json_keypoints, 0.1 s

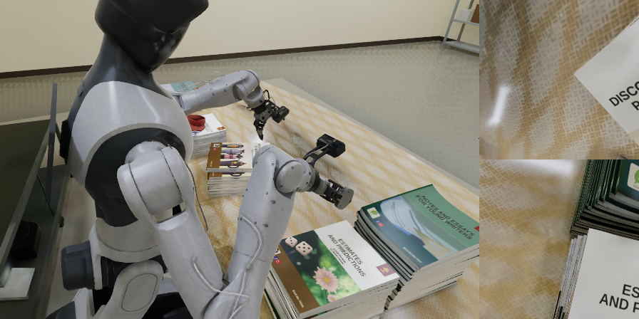R 454 -241 317, 81 11 -57, 16 -99 3, 121. L 581 298 213, 48 -13 -87, -86 -27 -43, 121. Camera -58 -752 853, 35 76 -54, 91 -42 0
{"right": {"points": [357.1, -254.6, 385.3, 442.9, -171.6, 314.1, 466.0, -310.2, 319.0]}, "left": {"points": [523.7, 314.1, 317.5, 520.6, 279.4, 182.9, 641.6, 316.9, 243.8]}}

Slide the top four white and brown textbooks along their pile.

{"left": {"points": [544.2, 297.0, 317.3, 533.8, 280.5, 179.6, 659.8, 296.0, 240.0]}}
